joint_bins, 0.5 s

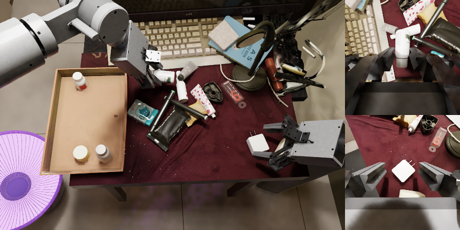R joints 124 -52 -138 -92 57 48 -8, 414 -209 49, 30 49 -82, 88 -48 3, 68. L joints 28 94 -40 -35 -56 59 54, 606 60 79, 15 -36 -92, -97 10 -20, 33. Camera 193 61 756, 40 -5 -92, -5 -100 4

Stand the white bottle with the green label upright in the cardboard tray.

129 129 129 124 128 131 130 234 128 123 128 116 129 135 122 95
